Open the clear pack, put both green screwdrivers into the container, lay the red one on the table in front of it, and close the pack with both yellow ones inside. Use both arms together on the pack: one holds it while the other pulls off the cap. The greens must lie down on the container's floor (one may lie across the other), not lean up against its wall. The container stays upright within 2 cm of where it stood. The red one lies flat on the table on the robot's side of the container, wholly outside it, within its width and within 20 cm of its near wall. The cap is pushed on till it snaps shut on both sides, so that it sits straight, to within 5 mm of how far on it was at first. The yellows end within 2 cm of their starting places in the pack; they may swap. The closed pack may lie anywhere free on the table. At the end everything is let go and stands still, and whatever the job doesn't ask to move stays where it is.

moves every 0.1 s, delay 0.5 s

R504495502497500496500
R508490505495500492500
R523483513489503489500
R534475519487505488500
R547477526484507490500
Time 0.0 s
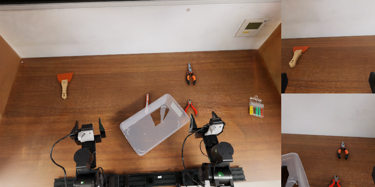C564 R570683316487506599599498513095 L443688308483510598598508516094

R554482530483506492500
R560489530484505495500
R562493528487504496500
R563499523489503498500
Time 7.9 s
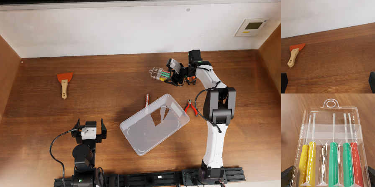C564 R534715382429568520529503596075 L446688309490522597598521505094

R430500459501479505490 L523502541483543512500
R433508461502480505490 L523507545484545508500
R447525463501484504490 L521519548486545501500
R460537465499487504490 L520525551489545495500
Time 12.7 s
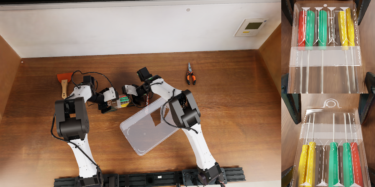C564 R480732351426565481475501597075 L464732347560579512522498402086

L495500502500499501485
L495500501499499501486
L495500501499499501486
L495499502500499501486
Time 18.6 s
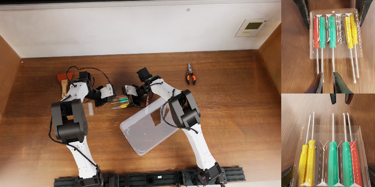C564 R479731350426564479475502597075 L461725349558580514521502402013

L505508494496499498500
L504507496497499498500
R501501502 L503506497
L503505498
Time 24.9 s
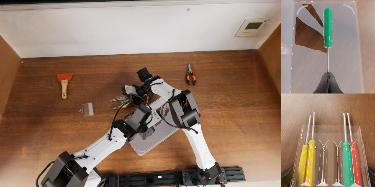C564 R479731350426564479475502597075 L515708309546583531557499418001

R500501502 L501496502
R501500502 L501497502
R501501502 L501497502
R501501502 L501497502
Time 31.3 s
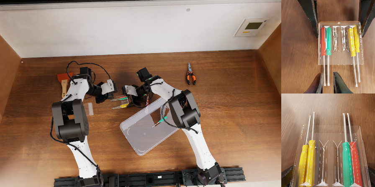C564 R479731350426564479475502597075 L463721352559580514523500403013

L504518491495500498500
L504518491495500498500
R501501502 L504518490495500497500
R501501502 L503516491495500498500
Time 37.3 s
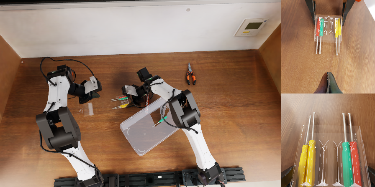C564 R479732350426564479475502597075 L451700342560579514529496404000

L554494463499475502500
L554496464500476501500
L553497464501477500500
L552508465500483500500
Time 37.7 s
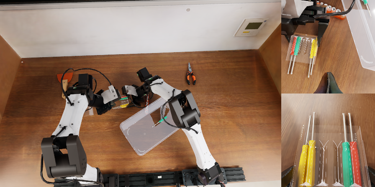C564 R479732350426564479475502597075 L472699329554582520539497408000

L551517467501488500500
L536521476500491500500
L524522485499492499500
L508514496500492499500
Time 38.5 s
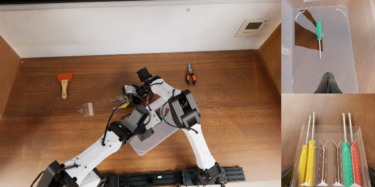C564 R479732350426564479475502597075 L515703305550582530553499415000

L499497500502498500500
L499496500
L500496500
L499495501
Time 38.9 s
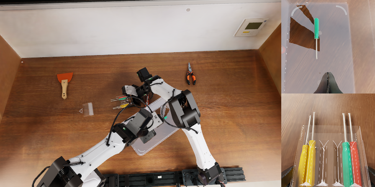C564 R479732350426564479475502597075 L516707304548582531556498417000

L500496500
L500497500
hold
hold
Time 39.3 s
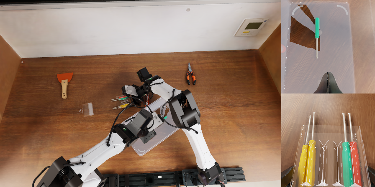C564 R479732350426564479475502597075 L516707304547582532557499418000

hold
L500473506504509496500
L499446512508518493500
L482446532509521493514
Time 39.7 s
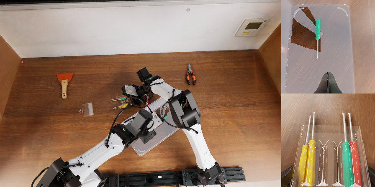C564 R479732350426564479475502597075 L516706304548582533557499418000

L469457549510522493512
L454481554508521497508
L451492554508523498500
L449494555508524498500
L448492556509524498500
L448497555508522497500
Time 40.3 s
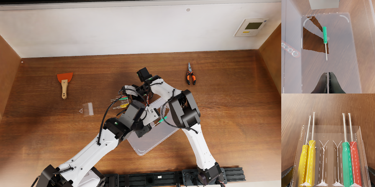C564 R479732350426564479475502597075 L509695311552579532551501414008

L447503553506519497500
L451522547504515497500
L455538543502512498500
L471558527500510497500
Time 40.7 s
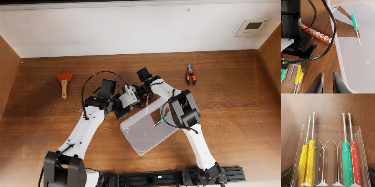C564 R479732350426564479475502597075 L488695329554580525541501409012

L484571516499508496500
L494561509500506496500
L499550502498503495500
L500532501498502495500
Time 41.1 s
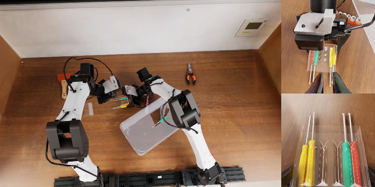C564 R479732350426564479475502597075 L468700345556581518531501405012

L500522500499501495500
L500515500499501495500
L500511498499501495500
L500509498498501495500
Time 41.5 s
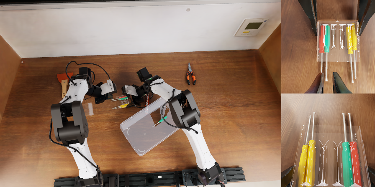C564 R479732350426564479475502597075 L462720351556581514525500403012

L500508498498500495500
L500508498498500495500
L500507498498500495500
L500506499499500496500
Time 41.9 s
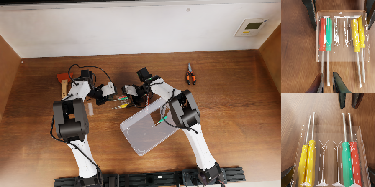C564 R479732350426564479475502597075 L462725351556581514524500403012

L500503500
L501500500
hold
hold
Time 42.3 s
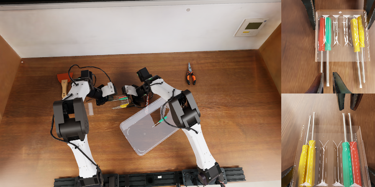C564 R479732350426564479475502597075 L462726351558581513524499403012

hold
hold
L499506500
L499512499
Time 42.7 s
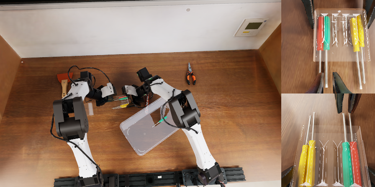C564 R479732350426564479475502597075 L462727351560579513524498403012

L500515498
L500514497
L500511499
L500510500
L500507500
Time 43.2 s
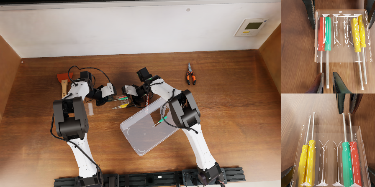C564 R479732350426564479475502597075 L462728351560579514524499403012

L500505499
L499505498
L500505498
L499505498
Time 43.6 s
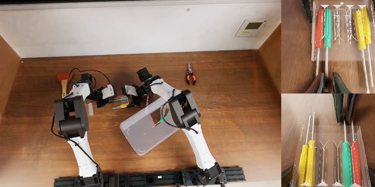C564 R479732350426564479475502597075 L462732351560579513524498403012

L500505498
L500505498
L499505498
L499505498
L499505498
L499505498
L499505498
L499504498
L498504498499500502488
L498504498499500502488
L498504496
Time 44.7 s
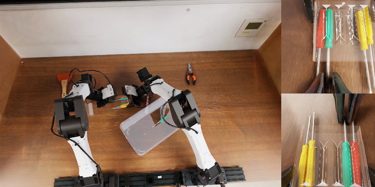C564 R479732350426564479475502597075 L462732351561578514524499403012

L498504496
L498504497
L491491503502501502499
L484479508506503502499
L476483505506503502499
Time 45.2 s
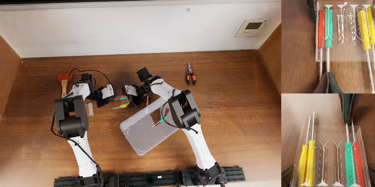C564 R479732350426564479475502597075 L462732352561578515524500403001

L468488507508503502499
L461488506508502501499
L457486504507502501499
L457479505506500501499
L459472507507499502499
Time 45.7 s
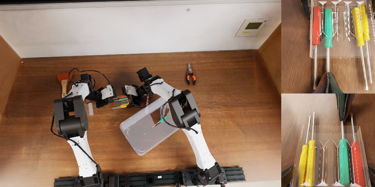C564 R479732350426564479475502597075 L460732350560579512523497403001

L473445513510499502499
L487419518514500502499
L502400518513499500499
L512386516512498500499
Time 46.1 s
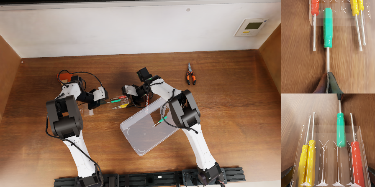C564 R479732350426564479475502597075 L449732347560579511522496403001

L527397502508494499499
L540415486503490498499
L552442475503486499499
L558462471504483502499
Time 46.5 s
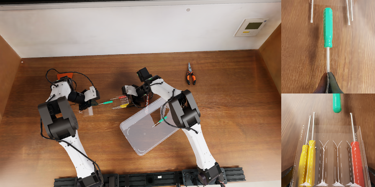C564 R479732350426564479475502597075 L440725343559580506524489404001

L562472470505482502499
L564474467503480500499
L562474468504479499499
L562475469504478498499
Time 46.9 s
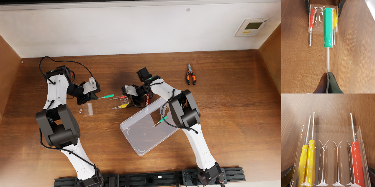C564 R479732350426564479475502597075 L448703340558581507528489405001

L561474470505478497499
L560475471505477496499
L560476470505479495499
L561478469506481494499
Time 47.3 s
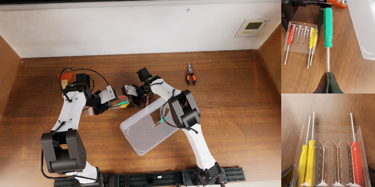C564 R479732350426564479475502597075 L468702328550585515539493408001

L559491470505487493499
L557503471504491493499
L542507480502494492499
L531506488501496491499
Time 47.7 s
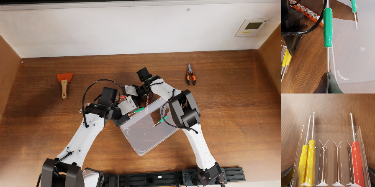C564 R479732350426564480475502597075 L489701317544586525551499414001

L517496497501496492499
L512486499502498492499
L511480502503499492499
L511478502503500492499
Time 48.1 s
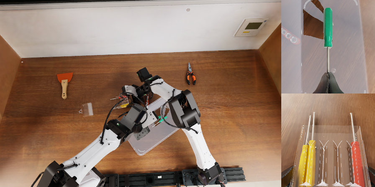C564 R479732350426564480475502597075 L510705306543585531555503416001

L511478501503500492499
L511478501503501492499
L510479502503501492499
L508481502503501493499
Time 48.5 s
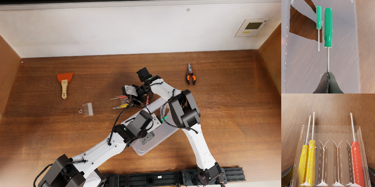C564 R479732350426564480475502597075 L513711304542585531557501418001

L507486501502501495499
L506491500501501497499
L505494501
L504494502
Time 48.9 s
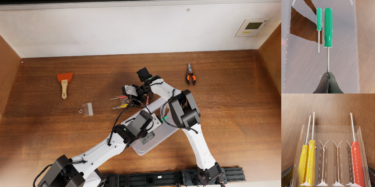C564 R479732350426564480475502597075 L513710304543584532558501419001

L502496502
L501498501
hold
hold
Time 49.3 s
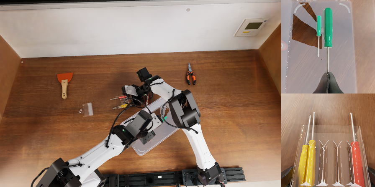C564 R479732350426564480475502597075 L515707304546582533558500419001

hold
hold
hold
L500518500499500501499
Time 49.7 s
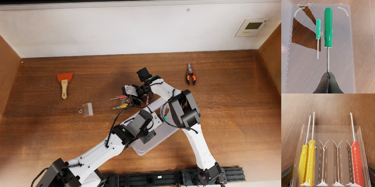C564 R479732350426564480475502597075 L516706304548581533558500418001

L501536500497500503499
L502561499496500504499
L500581496494500506499
L496574493494500506499
L492560491494500506499
L491543490496500505499
L491534490496500504499
L489528489496500505499
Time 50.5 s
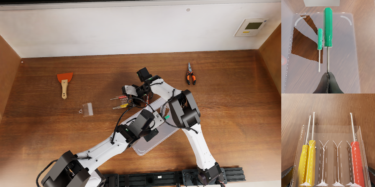C564 R479732350426564480475502597075 L520712309551577537558501418001

L489523489495500505499
L489520489496500505514
L490519489496500505513
L489519489496500505509
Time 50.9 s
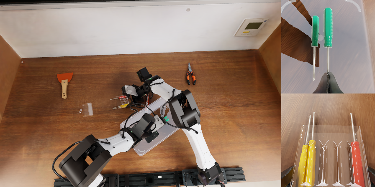C564 R479732350426564480475502597075 L522726310551578537558501418001

L489519490496500505500
L491515492497500504500
L495508496
L504483505502500498500
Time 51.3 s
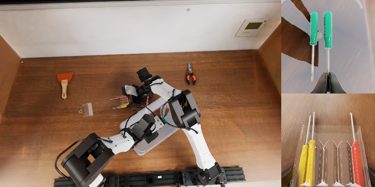C564 R479732350426564480475502597075 L521727309551578536558500418009

L512460513506500495500
L508439514506499494500
L506420518508498492500
L496412507507499494500
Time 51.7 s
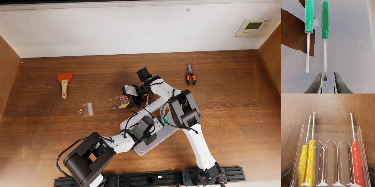C564 R479732350426564480475502597075 L519731307548581534558500418013

L488411496506500495500
L483433490503500498500
L483456489501500499500
L489477494
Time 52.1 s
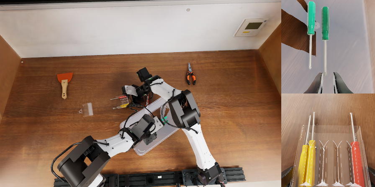C564 R479732350426564480475502597075 L519724307548581533557499418013

L496484501
L501484505502500497500
L501485505502500497500
L501484506502500497500
